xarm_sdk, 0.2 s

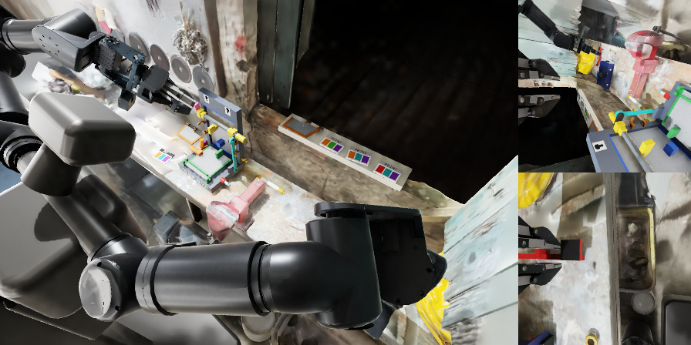R 401 -565 33, 21 -1 -98, 2 100 -1, 19. L 351 77 369, 40 -74 -54, 88 47 0, 20. Camera 12 -461 824, 48 41 -77, 65 -76 0
right.set_servo_cartesian([401.4, -564.7, 32.7, -179.5, 12.1, 179.0])
right.set_gripper_position(154)
left.set_servo_cartesian([350.9, 76.8, 368.6, 179.9, 57.3, 118.1])
left.set_gripper_position(160)

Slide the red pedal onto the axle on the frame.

right.set_servo_cartesian([402.3, -564.1, 30.0, -179.5, 12.3, 178.8])
right.set_gripper_position(155)
left.set_servo_cartesian([350.9, 76.8, 368.4, 179.9, 57.3, 118.1])
left.set_gripper_position(164)
